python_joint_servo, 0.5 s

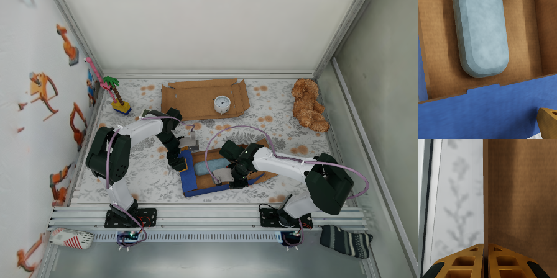R joints 52 83 46 -48 -13 -50, 126 -95 49, -11 22 -97, 98 20 -7, 2. L joints -28 104 68 -60 33 57, 226 97 65, -31 -46 -83, -93 -5 38, 93. Camera -179 -1 946, 50 0 -87, 0 -100 0
right.servo_j([0.911, 1.444, 0.810, -0.830, -0.229, -0.866])
right.gripper.move(0.002)
left.servo_j([-0.495, 1.815, 1.192, -1.052, 0.572, 0.992])
left.gripper.move(0.093)

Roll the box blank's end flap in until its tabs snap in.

right.servo_j([0.908, 1.432, 0.809, -0.755, -0.197, -0.829])
right.gripper.move(0.000)
left.servo_j([-0.502, 1.820, 1.177, -0.985, 0.516, 0.987])
left.gripper.move(0.092)
